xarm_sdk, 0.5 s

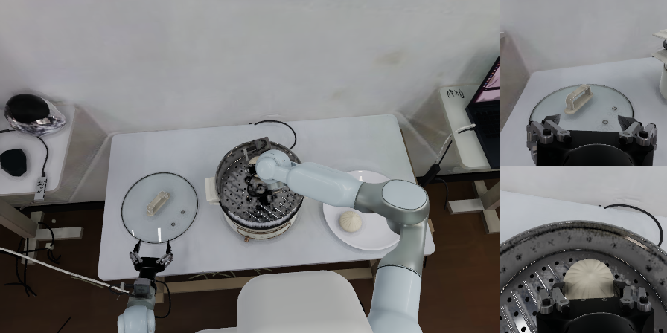R 651 -36 165, 49 10 -87, 21 -98 0, 68. L 433 328 113, 92 -4 -40, -9 -99 -12, 90. Camera 0 18 1390, 47 -2 -88, -8 -100 -2
right.set_servo_cartesian([650.9, -35.9, 164.5, 179.9, -29.9, 12.2])
right.set_gripper_position(648)
left.set_servo_cartesian([432.6, 327.6, 113.3, -162.8, -65.4, -21.2])
left.set_gripper_position(850)

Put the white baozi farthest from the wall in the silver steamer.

right.set_servo_cartesian([651.9, -34.6, 160.5, 179.8, -30.0, 12.4])
right.set_gripper_position(848)
